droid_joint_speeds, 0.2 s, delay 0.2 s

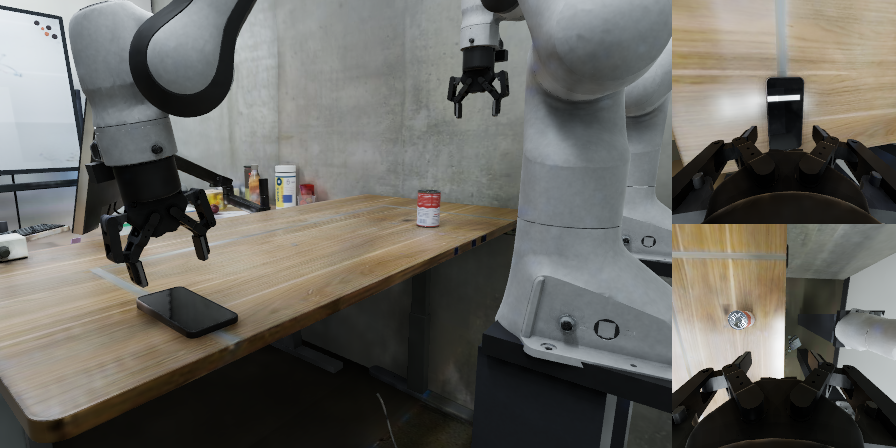R joints 0 -40 0 -154 -1 113 45, 325 -255 309, -2 -1 -100, -100 -1 2, 85. L joints 21 20 13 -129 -21 140 8, 435 521 77, -1 -19 -98, -5 -98 19, 85. Camera -109 817 256, 63 -75 -20, -77 -64 0

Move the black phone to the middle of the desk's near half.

[0.00, 0.00, 0.00, 0.00, 0.00, 0.00, 0.00, 0.00, 0.06, 0.20, -0.08, 0.04, -0.10, 0.14, 0.08, 0.00]
